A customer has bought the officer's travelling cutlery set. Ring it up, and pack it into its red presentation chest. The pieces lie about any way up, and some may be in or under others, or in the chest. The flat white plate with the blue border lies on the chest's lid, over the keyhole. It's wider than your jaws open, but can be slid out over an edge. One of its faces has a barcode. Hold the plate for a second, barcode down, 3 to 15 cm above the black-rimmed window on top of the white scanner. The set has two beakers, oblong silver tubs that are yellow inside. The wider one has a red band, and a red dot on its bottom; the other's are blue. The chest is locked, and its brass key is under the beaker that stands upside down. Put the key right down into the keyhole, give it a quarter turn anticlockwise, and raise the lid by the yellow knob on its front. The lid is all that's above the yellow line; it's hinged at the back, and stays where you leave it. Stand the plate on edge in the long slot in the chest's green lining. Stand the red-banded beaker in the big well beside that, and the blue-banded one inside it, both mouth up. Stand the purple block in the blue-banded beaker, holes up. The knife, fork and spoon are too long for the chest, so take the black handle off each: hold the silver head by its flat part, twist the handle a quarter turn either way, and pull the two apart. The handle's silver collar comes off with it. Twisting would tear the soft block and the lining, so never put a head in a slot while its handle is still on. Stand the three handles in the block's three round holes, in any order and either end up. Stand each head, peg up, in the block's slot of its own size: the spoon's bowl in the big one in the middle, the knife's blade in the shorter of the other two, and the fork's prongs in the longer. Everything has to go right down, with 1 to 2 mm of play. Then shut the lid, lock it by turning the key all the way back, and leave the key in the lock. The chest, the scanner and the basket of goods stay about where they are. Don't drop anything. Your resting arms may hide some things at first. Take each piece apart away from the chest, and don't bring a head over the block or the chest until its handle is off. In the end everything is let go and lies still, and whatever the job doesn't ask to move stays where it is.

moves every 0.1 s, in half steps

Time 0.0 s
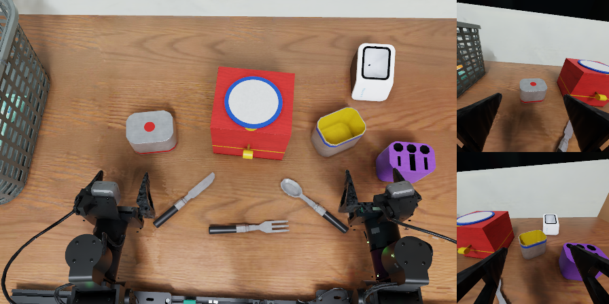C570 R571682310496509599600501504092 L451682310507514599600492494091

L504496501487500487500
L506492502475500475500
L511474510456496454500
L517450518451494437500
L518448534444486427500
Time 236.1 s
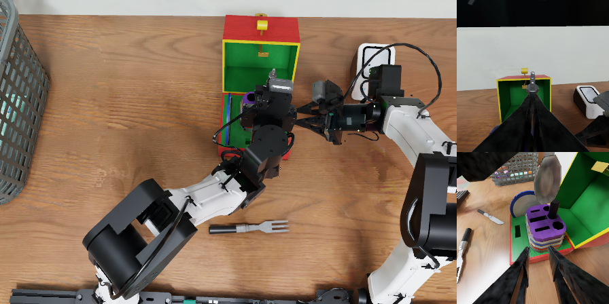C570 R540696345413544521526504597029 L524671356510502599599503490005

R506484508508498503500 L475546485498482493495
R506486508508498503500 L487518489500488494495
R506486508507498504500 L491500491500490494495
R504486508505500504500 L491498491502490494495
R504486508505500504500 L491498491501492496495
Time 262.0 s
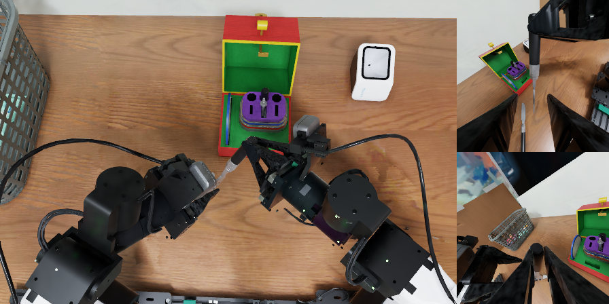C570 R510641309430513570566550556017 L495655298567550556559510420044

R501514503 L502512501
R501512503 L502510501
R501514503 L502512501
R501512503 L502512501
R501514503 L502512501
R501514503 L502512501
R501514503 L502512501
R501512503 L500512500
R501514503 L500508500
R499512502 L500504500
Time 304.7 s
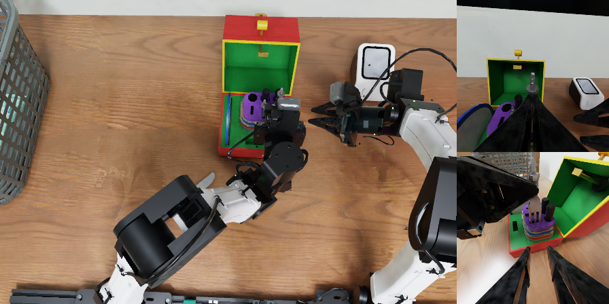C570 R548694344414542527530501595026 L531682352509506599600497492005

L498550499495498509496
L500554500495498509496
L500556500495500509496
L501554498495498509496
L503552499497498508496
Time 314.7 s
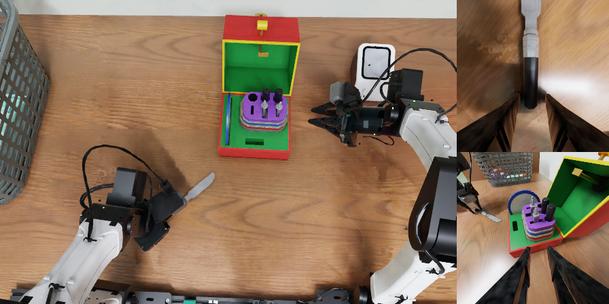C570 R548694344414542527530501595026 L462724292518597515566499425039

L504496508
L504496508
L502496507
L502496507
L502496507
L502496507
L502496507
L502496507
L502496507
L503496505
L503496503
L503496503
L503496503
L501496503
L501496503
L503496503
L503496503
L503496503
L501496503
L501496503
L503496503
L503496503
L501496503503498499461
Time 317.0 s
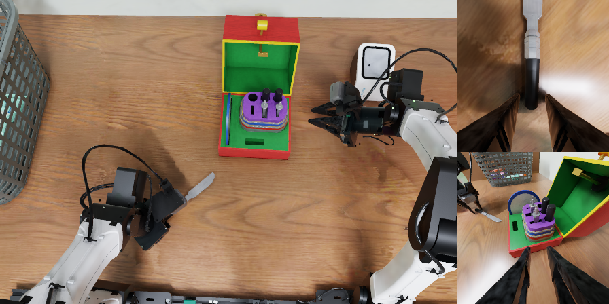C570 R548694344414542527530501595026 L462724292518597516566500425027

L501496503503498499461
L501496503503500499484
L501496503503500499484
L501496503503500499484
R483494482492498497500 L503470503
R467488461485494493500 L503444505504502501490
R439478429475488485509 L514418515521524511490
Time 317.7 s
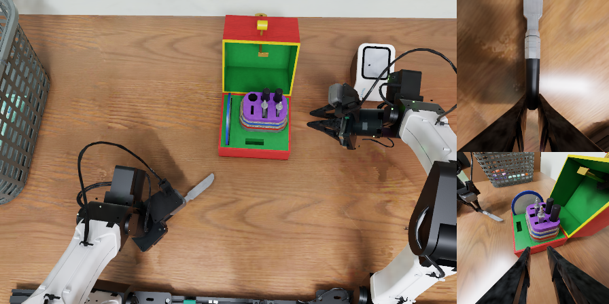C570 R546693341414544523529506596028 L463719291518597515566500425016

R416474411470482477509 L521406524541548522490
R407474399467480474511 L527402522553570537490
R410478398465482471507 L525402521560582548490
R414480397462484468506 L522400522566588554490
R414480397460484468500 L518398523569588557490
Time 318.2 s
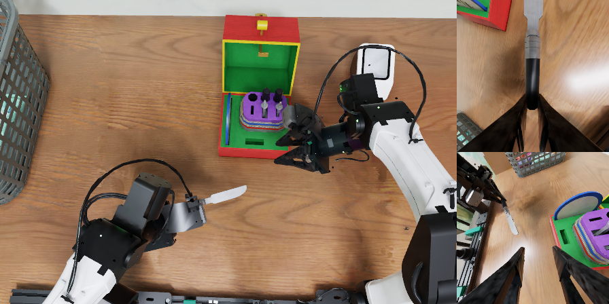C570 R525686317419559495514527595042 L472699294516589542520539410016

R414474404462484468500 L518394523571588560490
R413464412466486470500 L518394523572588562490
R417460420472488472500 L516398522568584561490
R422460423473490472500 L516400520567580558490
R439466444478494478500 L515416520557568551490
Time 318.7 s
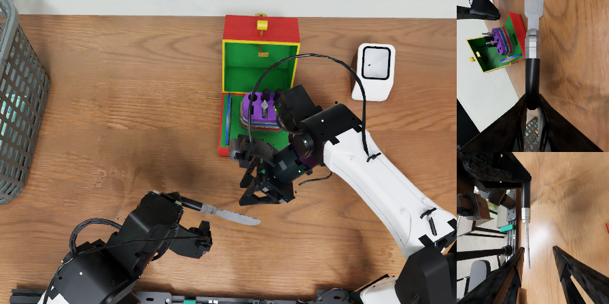C570 R508680295433567467506548587043 L478679297524569568459571442016

R452474461483498482500 L512432515547556543490
R472488484490502486500 L504460508529536533490
R484498499495502490500 L501476504518520521490
R493502508498502493500 L499484504513510513490
R495502509500500494500 L499486504509504505490
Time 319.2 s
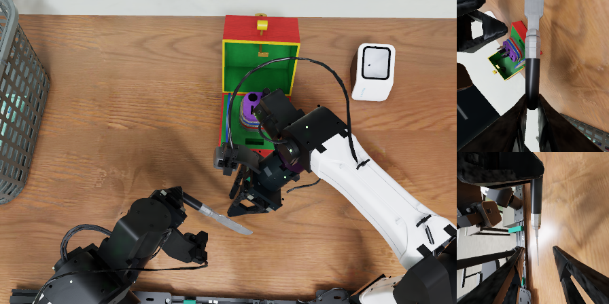C570 R504677290436568463508553584043 L479674298528564572439570462016

R493502508 L499486504508502503490
R492502510 L499488504506500502490
R492502510 L499488504506500502490
R492502510 L499488502506500502490
R493502508 L499488504506500502490
R493502508 L499488504506500502490
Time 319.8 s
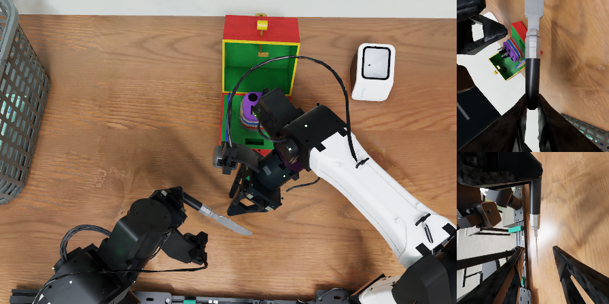C570 R503677291437568463508553584043 L479674298528563572438570463016

R494504504 L499488504506500502490
R494502504 L499488504506498502490
R494502504 L499488504506498502490
R496502505 L497490503
R494502504 L497490503
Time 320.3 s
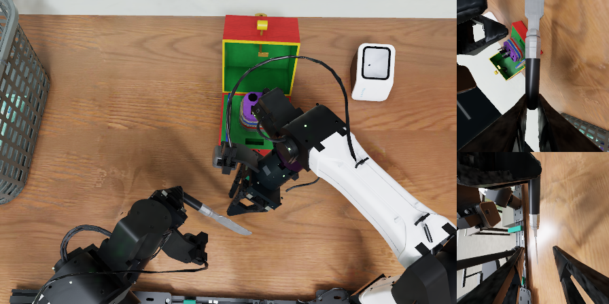C570 R503677291437569463508553584043 L479674298528563572438569464016

R494502504 L497492503
R494502504 L497490503
R494502504 L499492504
R494502504 L499492504
R497502503 L499492504
L497492503
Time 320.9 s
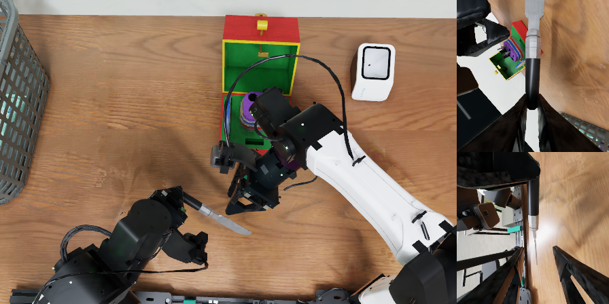C570 R503677291438569463508553585043 L479674298528563573438569464016

L497492503
L499492502
L499492502
L499492502
L499492502
L499492502
L499494502
L497494501
L497494501
R496516488495502496500 L499494502
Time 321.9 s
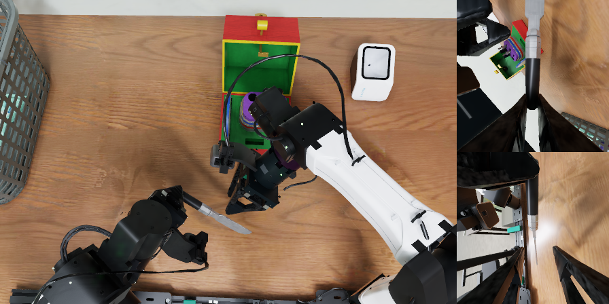C570 R503677291438570463509553585043 L479673298528562573438570464016

R492534474491504495500 L499494502
R496534475489504494500 L497494501
R498538474489504494500 L497494501
R490532480495504496500 L499494502
R494528479495502496500 L499494502
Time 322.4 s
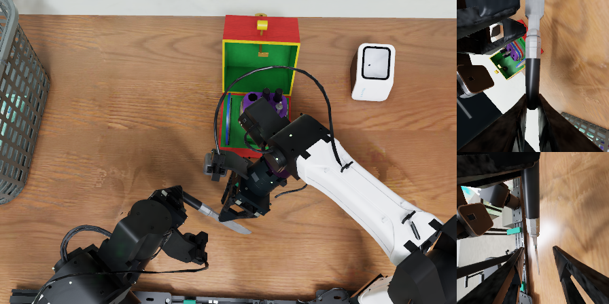C570 R499682288439569462510555583043 L479673298528562573438570464016

R497526478493502496500 L497494501
R497528484 L497494501
R496530482 L499494502
R499526483 L499494502
R498512493499502497500 L497494501
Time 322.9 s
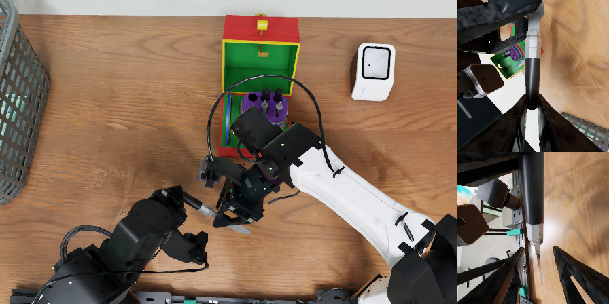C570 R497684287439569461511556582043 L479673298528562573438570464016

R496498505502502501500 L497494501
R496498507 L497494501
R496498507 L499494502
R498498506 L499494502
R498500506 L497496501
R498500506
R498500506
R498500506
R498500506
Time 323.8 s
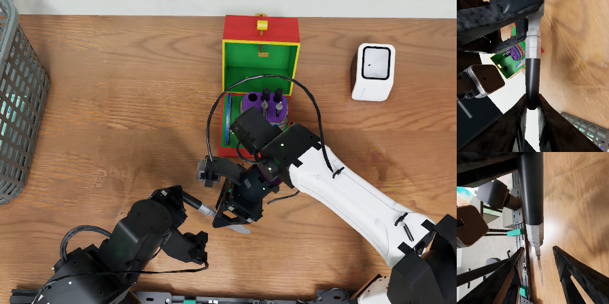C570 R497684287439569461511556582043 L479673298528562573438570464016

R498500506
hold
hold
hold
R499500502502500501460
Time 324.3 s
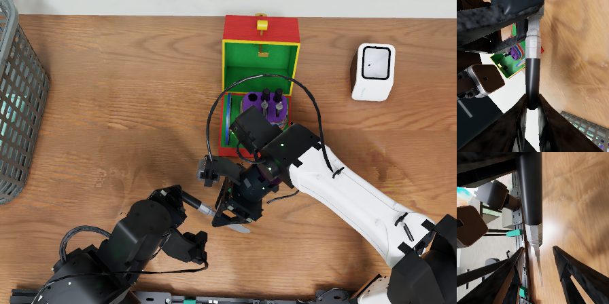C570 R496684287439569462511555583031 L479673298527562574438570464016

R499500502502500501460
R500500500500500500481
R501500503500500500495
hold
hold
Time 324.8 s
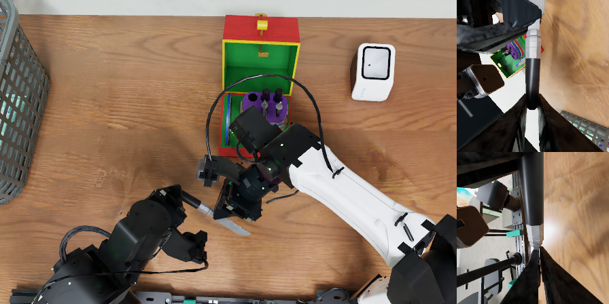C570 R496684287439569462511555583005 L478673298527562574438570464016

L503500499501502498516
L503500499501502498516
L503500499498502499513
L501506498
R501496498 L501508498
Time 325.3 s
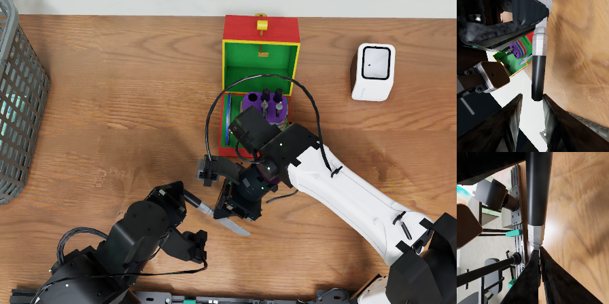C570 R496685287439570462511555583005 L479671299528560575439571466031

R501496498 L501512498
R501496498 L495494477496500501500
R499496497 L487476458
R501510509509504503496 L498446463481486468506
R504524520520508504496 L506426481468468437506
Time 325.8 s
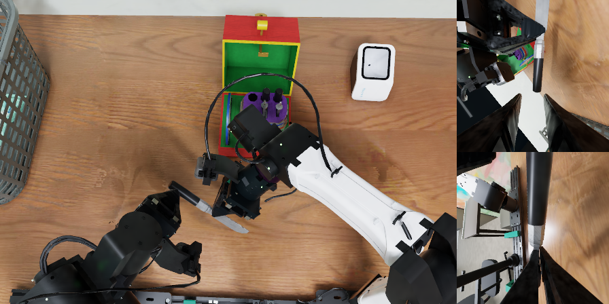C570 R495685289437570465510551585005 L477664293531561573444574463035

R512530527534520507496 L524434498453458413506
R525528525542532506496 L539454503442458403500
R531502527548546514496 L549468504433460397500
R533488528546554520496 L556468504430464394500
R535484529540558524496 L556464508429466392500
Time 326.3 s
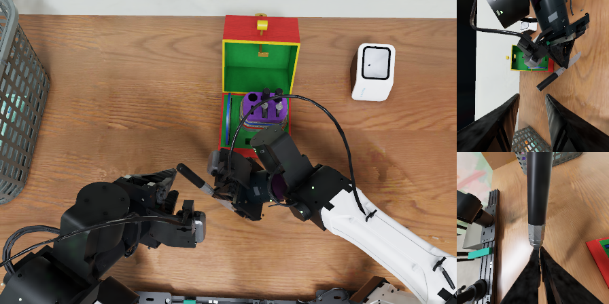C570 R495684299422562508524518595005 L482650297546557568507574433039

R533488528535558527495 L556464510427468391500
R525504534537556521495 L550470508426474395500
R518516542539554517495 L546476507426478401500
R520518542537556515496 L539484503435484417500
R527512541537558516496 L534490499444488433500
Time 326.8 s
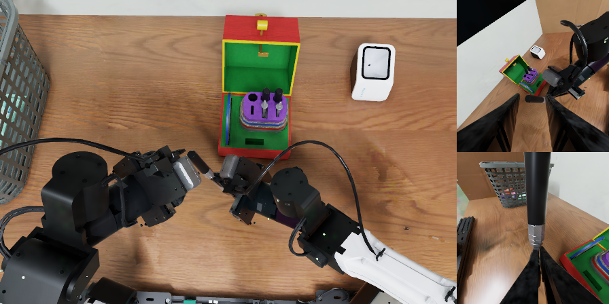C570 R494677306418531548548494587005 L489641301566544561553530421039

R534504530530560523495 L523504495458494456500
R541500522525562527496 L514516496468498475500
R541498510515558530496 L509524499477500488500
R539496504508556532495 L506526500483500494500
R527500503501546530495 L504524501487500496500
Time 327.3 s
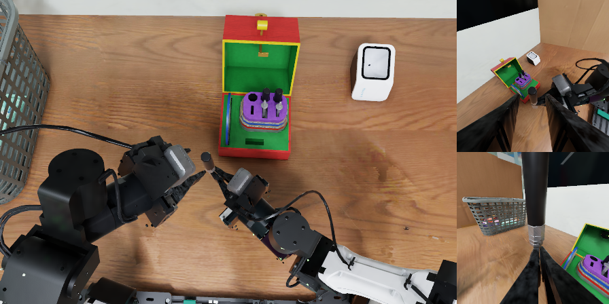C570 R494669307431497572572493569005 L491639301571541558558513420039

R516504503496540524495 L504524501488502498500
R519514506494530513496 L504526501488502498500
R521512507494522506495 L502526501490502499500
R523500508496514507496 L502526501490502499500
R516498503497510508495 L502526501490500499500
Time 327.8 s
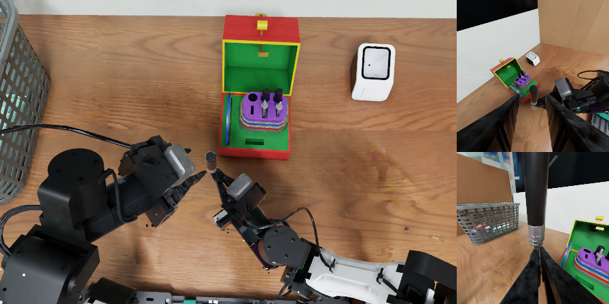C570 R494670307440495580580498560005 L491639300571540557558513419039

R513496500498506506495 L502526501490500499500
R513498500498506506495 L502528501488500498500
R511500499498504506495 L502528501487500500500
R511500499499504504495 L502528501489500501500
R511500499499504504495 L502528501489502501500
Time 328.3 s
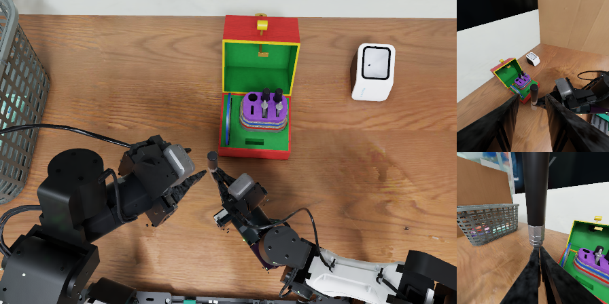C570 R494670307441494581581499559005 L491639301571540557558512419039

R511502499497504503495 L501528503489500501500
R511502499497504503495 L502528501489502501500
R511500499499504504495 L502528501489502501500
R511500499499504504495 L502528501489502501500
R511502499 L502528501489502501500
R509502499 L502528501489502501500
R511502499 L502526501489500501500
R511502499 L500522500491500501500
R511500499 L500514500
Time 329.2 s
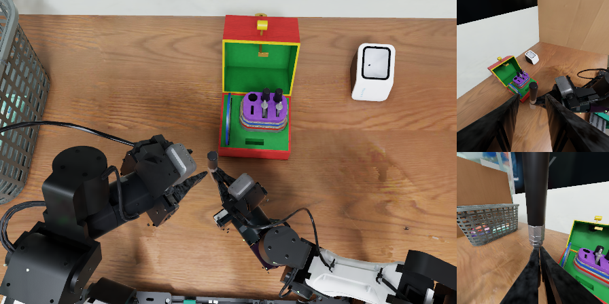C570 R494670307441494581581499559005 L491641301572542556557510419039

R511502499 L500510500
R511500499 L500510500
R511502499 L500510500
R511500499 L500510500
R511502499 L500510500
R511500499 L500508500
R511502499 L500506500
R511502499
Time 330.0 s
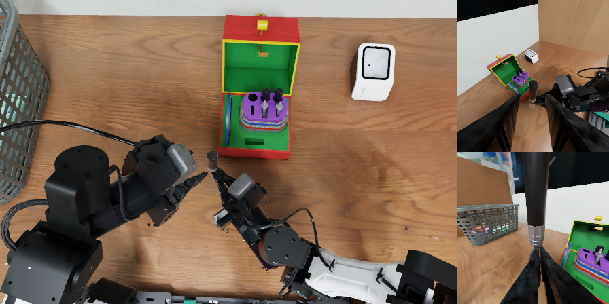C570 R494670307441494581581499559005 L491642301571543555557509419039

R511502499
R511502499
R511502499
R509504499
R507506498
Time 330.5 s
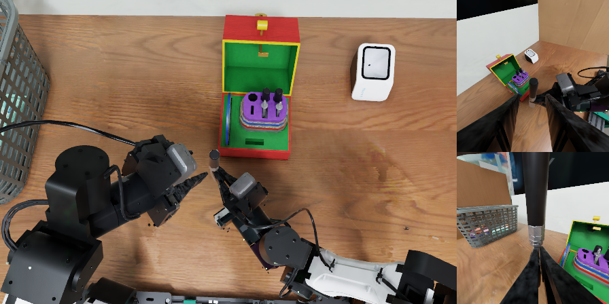C570 R495669308442493581582500558005 L491642301571543555558509419039

R505506497
R505506497
R506506496
R504506495
R504506495 L512506502
R503506497 L525514506502502501500
R505506497 L532516513
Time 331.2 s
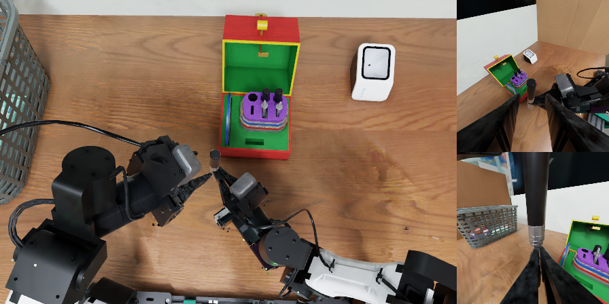C570 R495669308443493582582501558005 L494644301573542554556509417039

R505506497 L528518518
R505506497 L519514519503494503500
R505506497 L513510517503494503500
R505506497 L511506516503494503500
R505506497 L511506516504494501500
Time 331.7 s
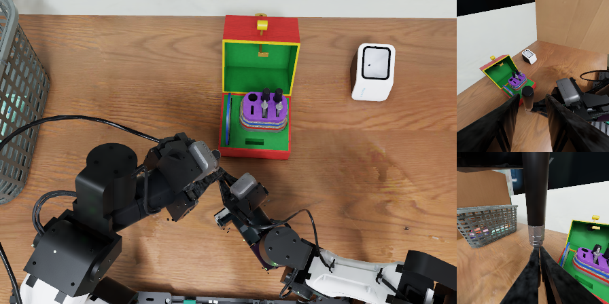C570 R495670307443493582582501558005 L498646303573543554556509417039

R503504497 L511506516
L508506513
L503500511
L497498509
L496494507
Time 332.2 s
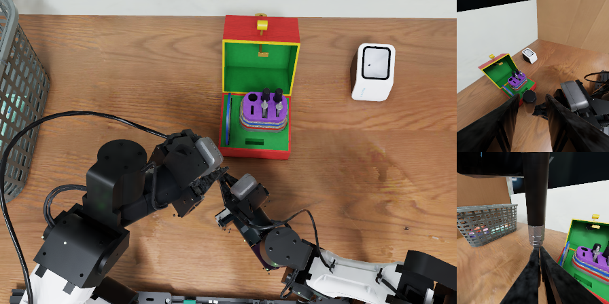C570 R495670307443494582582501558005 L500648305572544554556508418039

L496494507
L498494506
L498494506
L498494506
L498494506
L498494506
L498494506
L499494504
L499496504
L499496504
L499496504
L499496502
L499496502
L499496502
L499496502
L499496502
L499496502
L499496502
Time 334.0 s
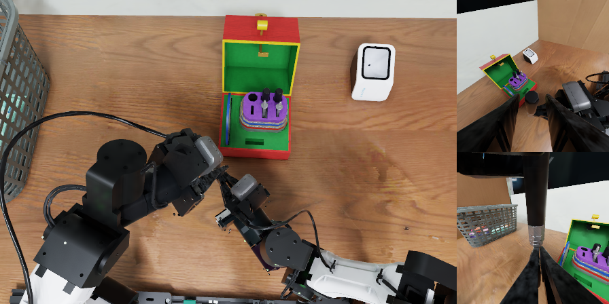C570 R496670307443494582582501558005 L499648306572543555557509418039

hold
hold
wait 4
L500496500500500500461
L500496500500498500461
R500500500501490498495 L500496500500504500484
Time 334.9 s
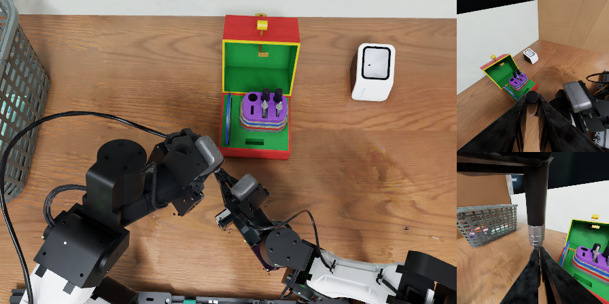C570 R496670307443494582582501558005 L499648306572543555557509418017

R500498500501480498495 L500496500500510500484
R496498499503464497495 L501496498499520502484
R492498497503452497496 L499494497501526503490
R491500495504442495496 L499494496501532503490
R490500492504436495496 L501496492501536503490
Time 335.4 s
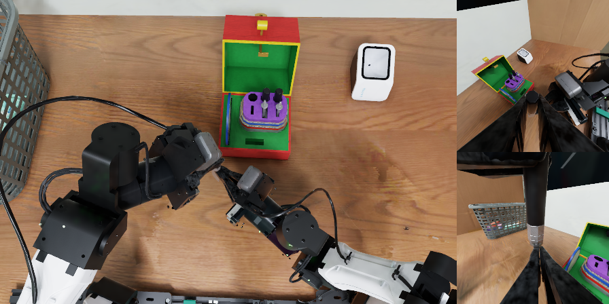C570 R496670308424494565565498576005 L499648306578545544546508412017

R489498488504430495496 L501494490501538503490
R491498489504428495496 L502494488501540503490
R489498490502428494496 L501494490504540501490
R487496496504428495496 L498492493506538500490
R489492496504432495495 L498488493508536501490
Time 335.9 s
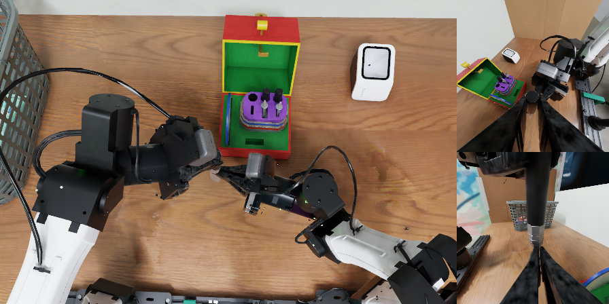C570 R495671306404497527527495596005 L499649306584549524524506403017

R493492496504436495495 L501488492507536498490
R495490496505444497495 L503486492508532496490
R497492497503450497495 L503488492506528496490
R497498497499466497495 L504484493508520494490
R498502499497478497495 L506478494509516491490
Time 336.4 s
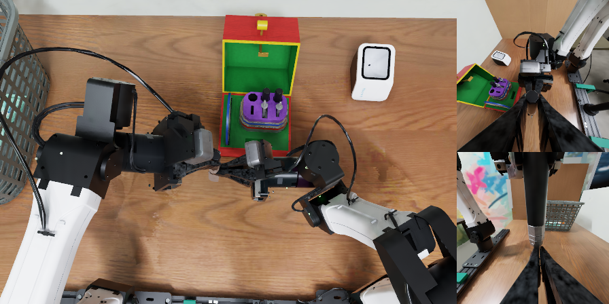C570 R495671306400498500500494600005 L499649305586550511509507401017

R497510501493484496495 L509472492508512488490
R497518503491484495495 L510466495509512486490
R497526503487492494495 L510460495510510484490
R499532502484500490495 L511452491511508480490
R499534502484496490495 L512446489511510480490
